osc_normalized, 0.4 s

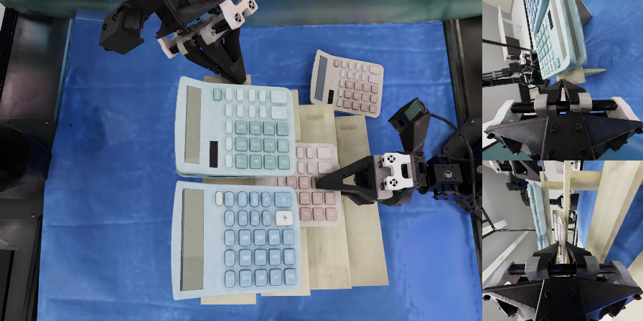R -54 -100 184, -1 100 -3, 0 -3 -100, 15. L 89 31 248, -57 -52 -64, 16 70 -70, 0. Camera -142 5 680, 24 4 -97, 1 -100 -4

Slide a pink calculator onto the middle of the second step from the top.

[0.002, -0.007, 0.005, 0.000, 0.000, -0.011, 0.12, 0.000, 0.000, 0.000, 0.000, 0.000, 0.000, 1.00]
